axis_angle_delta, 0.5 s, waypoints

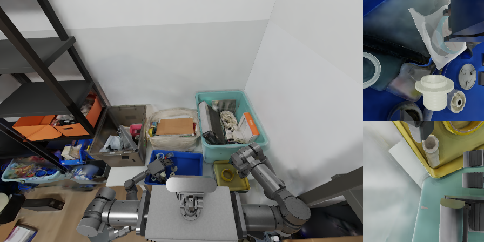R 367 -381 155, 20 -41 -89, -93 -38 -3, 57, tips -59 -59 141, -74 -125 141, -50 -144 139, -6 -90 64. L 355 196 38, -18 -21 -96, 89 -46 -7, 119, tips -61 50 146, -88 182 129, -68 210 123, -11 105 32. Camera -111 8 1214, 66 5 -75, 3 -100 -3

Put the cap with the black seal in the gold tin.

right position: -0.1 -0.1 -0.2; rotation: -0.77 0.54 -0.34 0.2; gripper: 6.0; thumb: 0.0 0.0 0.0; index: 0.0 0.0 0.0; middle: 0.0 0.0 0.0; ring: 0.0 0.0 0.0
left position: 0.4 -2.8 -0.1; rotation: 0.78 -0.20 0.60 6.0; gripper: 12.1; index: 0.0 -0.1 0.0; middle: 0.0 0.0 0.0; ring: 0.0 0.0 0.0
